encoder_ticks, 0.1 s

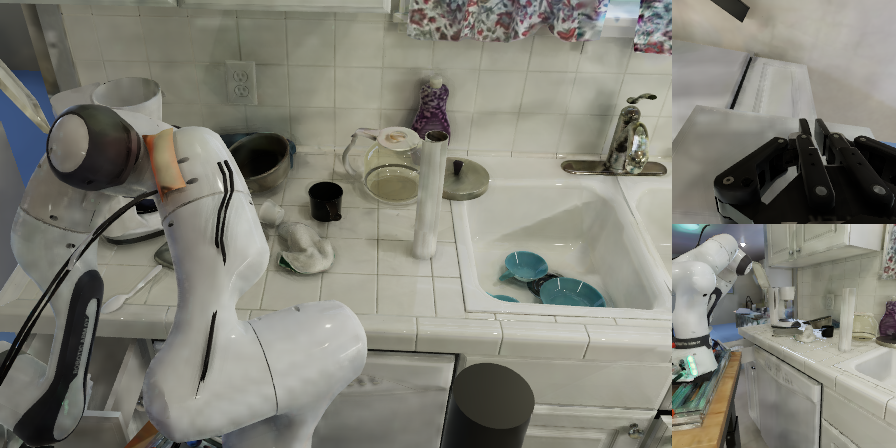R joints 54 56 45 -130 -104 126 145, -77 463 54, 32 20 -92, -58 81 -3, 12. Camera -381 -305 1095, 69 37 -62, 48 -88 0
2660,2691,2559,572,865,3479,3701,12

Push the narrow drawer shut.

2620,2684,2546,580,836,3514,3674,12
